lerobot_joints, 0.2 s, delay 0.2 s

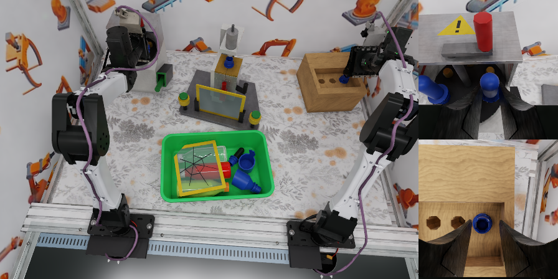R joints -19 130 116 -30 -19 -17, 572 -465 141, 75 7 -65, 10 -99 1, 39. L joints 0 108 77 22 3 1, 582 297 220, 98 -6 -17, -6 -100 -1, 22. Camera -131 35 850, 47 1 -88, 5 -100 1
{"right_j1.pos": -18.9, "right_j2.pos": 130.4, "right_j3.pos": 116.0, "right_j4.pos": -29.5, "right_j5.pos": -19.2, "right_j6.pos": -17.2, "right_grip.pos": 41, "left_j1.pos": 0.4, "left_j2.pos": 107.8, "left_j3.pos": 77.4, "left_j4.pos": 22.0, "left_j5.pos": 2.8, "left_j6.pos": 1.2, "left_grip.pos": 23}

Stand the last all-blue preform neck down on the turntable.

{"right_j1.pos": -18.5, "right_j2.pos": 130.5, "right_j3.pos": 112.3, "right_j4.pos": -26.5, "right_j5.pos": -18.9, "right_j6.pos": -17.0, "right_grip.pos": 42, "left_j1.pos": 0.4, "left_j2.pos": 107.8, "left_j3.pos": 77.7, "left_j4.pos": 22.0, "left_j5.pos": 2.8, "left_j6.pos": 1.2, "left_grip.pos": 11}
